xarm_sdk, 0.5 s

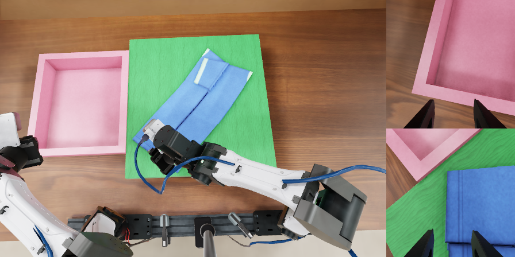R 207 131 116, 30 63 -72, 77 -61 -21, 33. L 212 439 203, 58 16 -80, 21 -98 -4, 32. Camera 18 18 885, 31 0 -95, -3 -100 -1
right.set_servo_cartesian([206.9, 130.6, 116.5, -163.9, -41.4, 40.7])
right.set_gripper_position(303)
left.set_servo_cartesian([212.1, 439.2, 202.5, -176.8, -36.9, 10.5])
left.set_gripper_position(295)

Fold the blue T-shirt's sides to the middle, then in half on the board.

right.set_servo_cartesian([207.4, 132.1, 117.5, -163.9, -41.6, 40.6])
right.set_gripper_position(297)
left.set_servo_cartesian([212.7, 443.4, 211.0, -180.5, -39.6, 11.6])
left.set_gripper_position(298)
